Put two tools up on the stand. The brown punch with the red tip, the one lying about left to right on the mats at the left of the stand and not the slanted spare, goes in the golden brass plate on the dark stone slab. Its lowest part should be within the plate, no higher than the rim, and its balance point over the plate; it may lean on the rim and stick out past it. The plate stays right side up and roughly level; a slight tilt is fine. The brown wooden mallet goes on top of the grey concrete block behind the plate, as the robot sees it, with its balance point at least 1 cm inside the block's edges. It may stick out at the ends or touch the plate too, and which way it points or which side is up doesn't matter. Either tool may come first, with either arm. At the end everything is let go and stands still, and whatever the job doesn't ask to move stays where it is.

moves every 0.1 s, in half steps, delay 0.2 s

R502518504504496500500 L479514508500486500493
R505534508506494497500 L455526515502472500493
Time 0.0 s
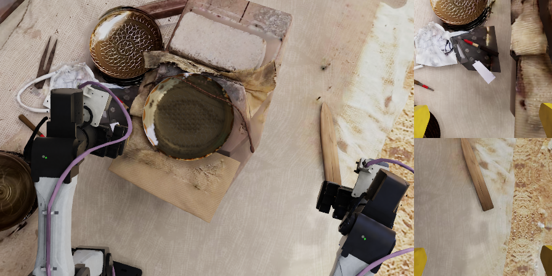C573 R576791307512588546596501473095 L443788345514586549595501470094

R508562515512488497494 L421552527502450500489
R509570525521484494494 L395560534508432499492
R514578535529480493494 L382568541512422501489
R517578546535476490500 L381570548514418502493
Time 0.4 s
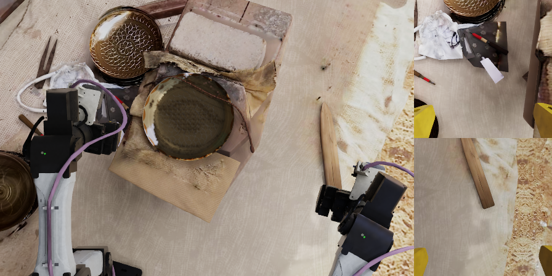C573 R576803307509589545597502476089 L434798348506588548599500488081

R520578554539474490495 L383574551517420504489
R519576558539472488500 L383578553519420504492
R519572558541472487495 L387590553517424504489
R519568558543474487500 L391598550515428504493
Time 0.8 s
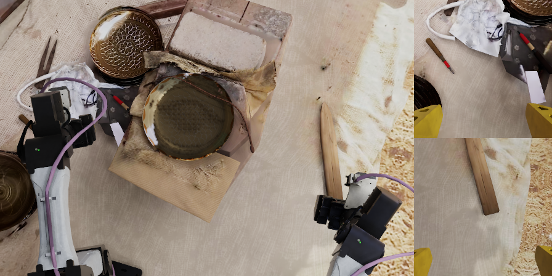C573 R578823309504585553599504485084 L417813352486587547596501527068

R520568556541474489495 L399604548515434506489
R520568556539474490500 L404606545517438508492
R518554552535478490495 L420600539515448508489
R515540547533480490500 L431590534515456508493
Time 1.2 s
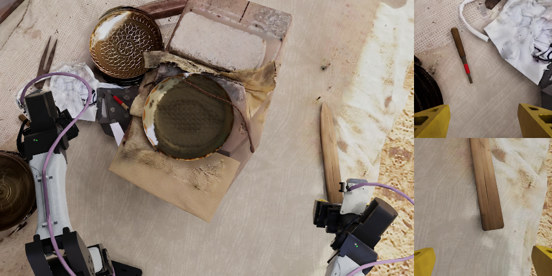C573 R579840313499578563600505495078 L403833357471587540583502556054

R513516541529484491495 L447558528515466508489
R512504533525486491500 L458536521515474506492
R507492525519490494500 L470512515513482507500
R502488518513492494500 L479502508509488505500
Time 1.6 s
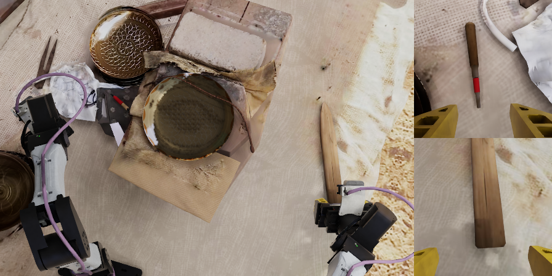C573 R581848317497571570600503502073 L397847361463585537572501569041

R499490510510494497500 L484502502502492504500
R497494506506496499500 L488504497500492504500
R494496505504496502500 L489506493498494502500
R494498503 L489506493498494502500
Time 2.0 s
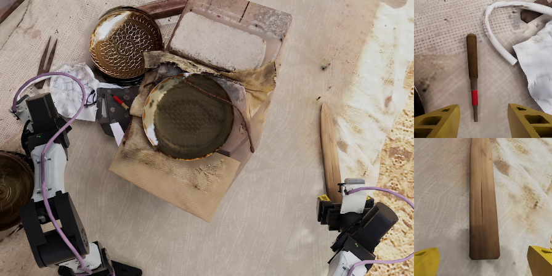C573 R582847319497569573600501503073 L395847363461583540571499571041

R496498502 L491508493496496502500
L493506495
L498504496
hold
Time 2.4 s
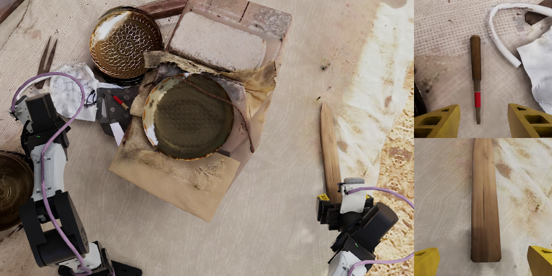C573 R582847319496567574600501505073 L394847362459583539569500572041

hold
hold
hold
hold
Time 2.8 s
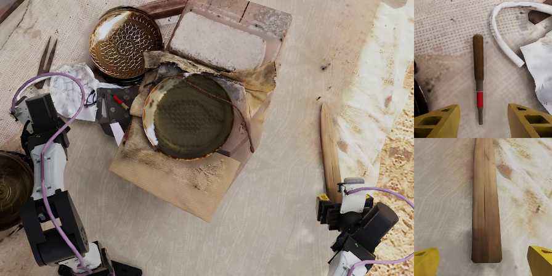C573 R581847319495567574600501505073 L394848362459583538569501573041

hold
hold
hold
hold
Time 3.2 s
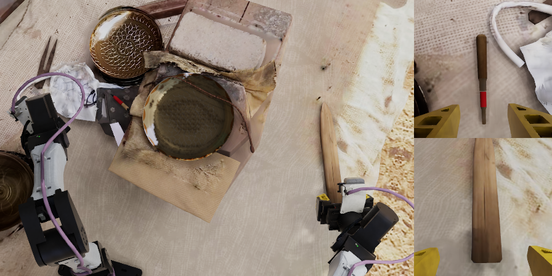C573 R582847319495567574600501505073 L394848362459583538569501573041

hold
R500518522500500500493 L481516512500498498500
R501534544500500500493 L462534524
R502546556500500498495 L453546533500498500494
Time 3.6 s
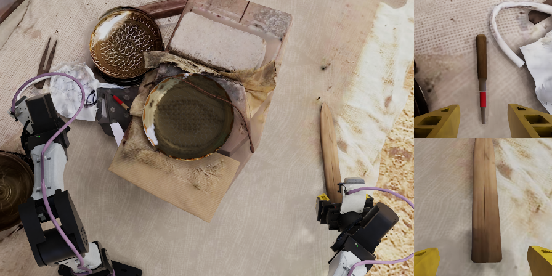C573 R582847319495567574600501505070 L394848362459583538569501573041

R505538560 L457538543504502500494
R512520557507504493500 L466518552510506501500
R517502546509506493500 L475500549514506502500
R519496542509506493500 L481500544512506503500
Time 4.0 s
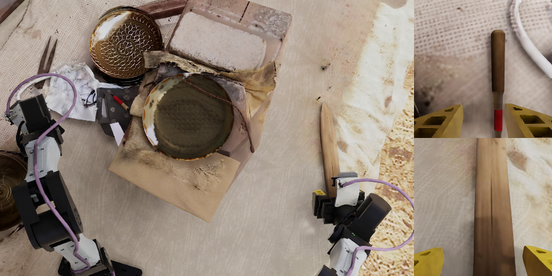C573 R580858325492570571600505507065 L387859363458585532566504575035

R518494538509504491500 L486502538510506501500
R514500537507504493500 L486508534508506501500
R512500533505504493500 L487506530506506499500
R511498529506504495500 L489502529508506501500
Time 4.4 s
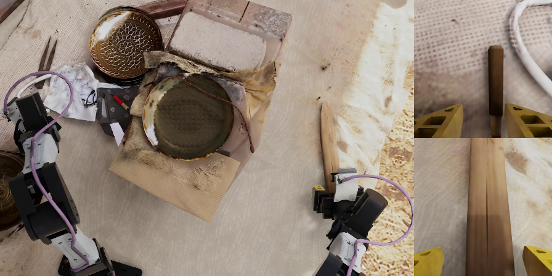C573 R581861328493569572600504506065 L385861366458584534566503575035

R511496529506502495500 L491502529506506499500
R511494527506502495500 L493502525506504499500
R509494525506502495500 L495502525506504499494
R509494525506502495500 L494504521506504499494
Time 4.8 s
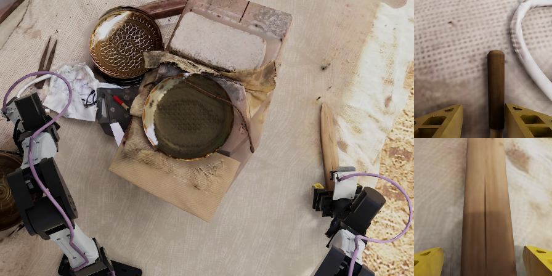C573 R581863330493569572600503506065 L383863367457584535566502575035

R506494521506502495500 L496502519504504500500
R506494519504502496500 L498502516
R506494515 L500502514
R506494513 L499502512
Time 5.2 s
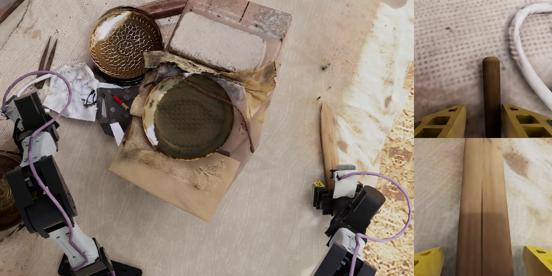C573 R581864331494568573600502506065 L383863368457583536566502575030

R504494514 L499502512
R503494512 L501502512
R505492511 L501502510
R505494508 L503502506
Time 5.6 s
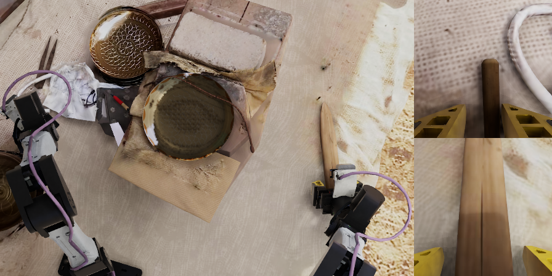C573 R581864332494568573600502506065 L382863369457582536566501575030

R505496506
hold
hold
hold
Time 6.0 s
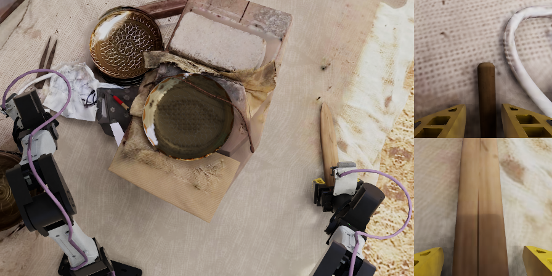C573 R582863333496567574600501505065 L382863370457583537567501574030

hold
R500498500500500500460 L500500498500500500470
R500498500500500500460 L500500498500500500470
R500498500500500500460 L500500498500500500488
R500498500500500500462 L500500498500500500488
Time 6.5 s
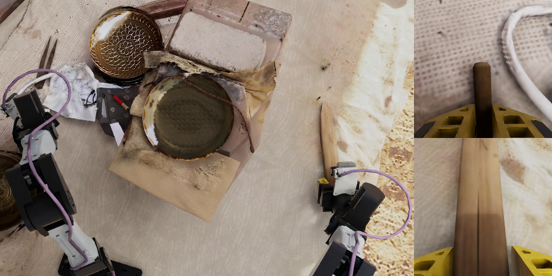C573 R582863333496567574600501505039 L383863370458583537567500574013

R500498500500500500462 L500500498500500500488
R500498500500500500462
R498474500 L502472498500504500490
R496452500 L506444497500508500490
R494408501 L513394494500514500490
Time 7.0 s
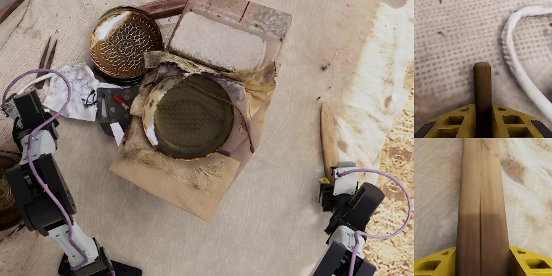C573 R582863333496568574600501505039 L383863370458583538568500574013

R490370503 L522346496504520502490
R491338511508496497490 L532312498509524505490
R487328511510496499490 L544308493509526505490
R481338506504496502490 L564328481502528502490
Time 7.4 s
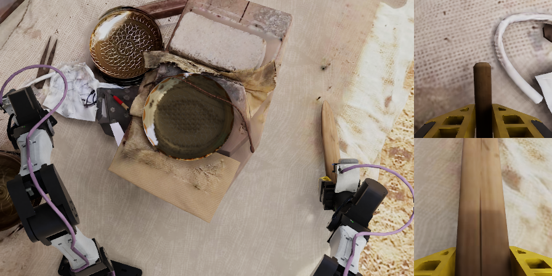C573 R581848333496569572600501505039 L385847370462583541573500568013

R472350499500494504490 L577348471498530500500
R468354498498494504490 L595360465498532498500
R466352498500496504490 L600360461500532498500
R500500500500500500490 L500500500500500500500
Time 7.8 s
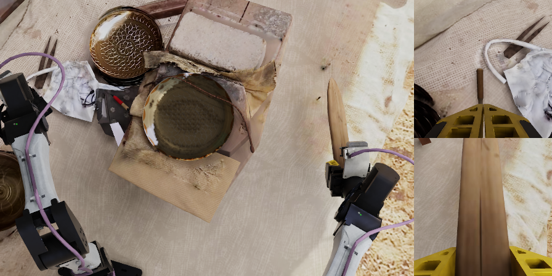C573 R580824336495567574600500507039 L392820369466580550581498558000

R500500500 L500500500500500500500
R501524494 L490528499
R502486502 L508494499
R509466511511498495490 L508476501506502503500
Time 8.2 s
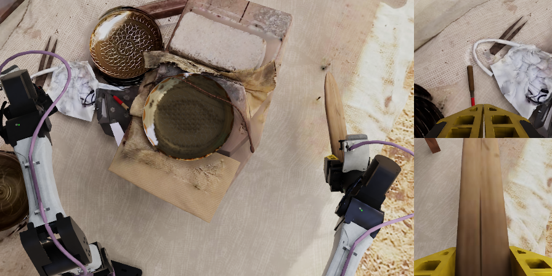C573 R578822335493571570600502507039 L395818368469581549583499555000

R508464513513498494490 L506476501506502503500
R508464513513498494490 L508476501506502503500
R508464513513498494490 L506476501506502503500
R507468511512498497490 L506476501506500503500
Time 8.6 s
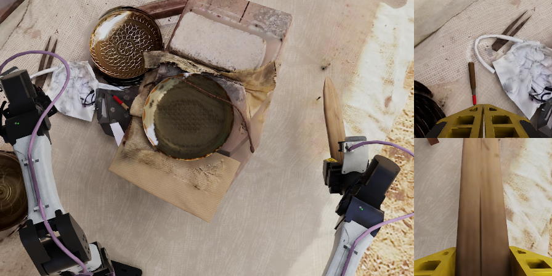C573 R578822335494571570600502507039 L395818368469581549583499555000

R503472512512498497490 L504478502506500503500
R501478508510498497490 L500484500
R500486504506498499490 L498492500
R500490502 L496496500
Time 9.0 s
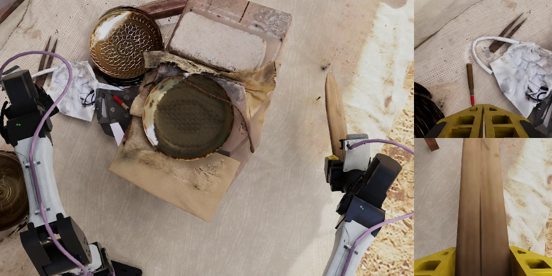C573 R578820337494569572600501507039 L397815368469580551584498554000

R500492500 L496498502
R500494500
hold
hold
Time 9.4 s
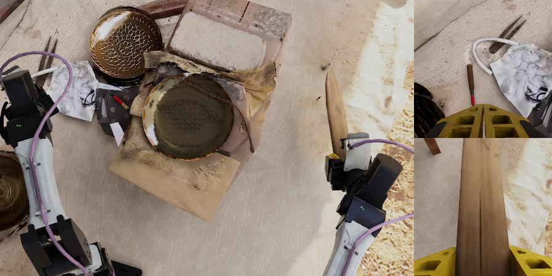C573 R578819337494568573600501508039 L396815368468580552584498554000

hold
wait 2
R492478503 L491530495498496498514
R485452508500498500490 L485558490494494497510
R470408515502496500490 L480612480491490495517
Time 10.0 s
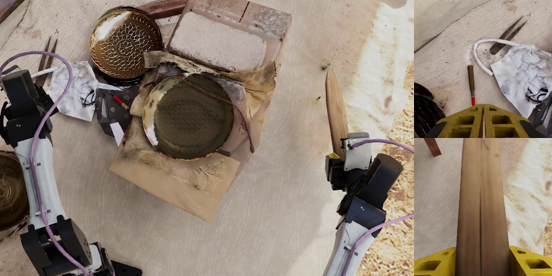C573 R578817337494567574600500508039 L396814369468579552584498555003

R456386519500494502490 L477654472487488495509
R438380521496494504490 L475664475487486495516
R434390521491496507490 L476650487494488497511
R424418527483498508490 L480608500500492500516
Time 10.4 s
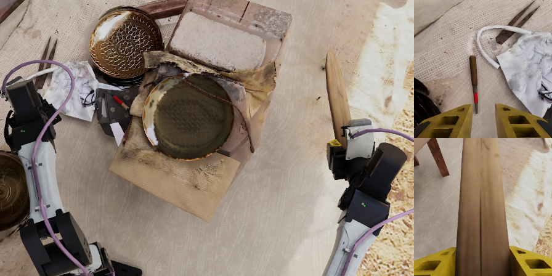C573 R574794342493560580599495513039 L395833364468583546582500558024

R421444533477500509490 L484576502502494500511
R408472541475500509490 L486542504504496502505
R399486548475502507490 L490526499
R387520555476504503490 L493526491
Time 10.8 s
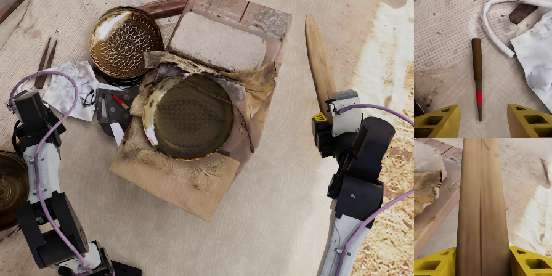C573 R559771349486556581598494520039 L393845365466582546581500559040

R382544563478506498490 L494530485494496497500
R389570567477508496490 L496532482492496497500
R398574574479510494490 L498534480491496495500
R425572569483514492490 L500530482491496495500
